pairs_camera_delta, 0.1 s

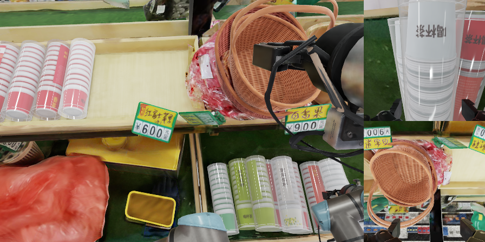R 168 -112 376, -5 -37 93, -100 5 -3, 88. L 608 274 930, 29 19 94, -95 17 25, 88. Camera 1046, 0 -59 -81

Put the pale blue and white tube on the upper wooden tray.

R: position x=+0 y=+0 z=+0 grip=+1 | L: position x=+8 y=+12 z=+18
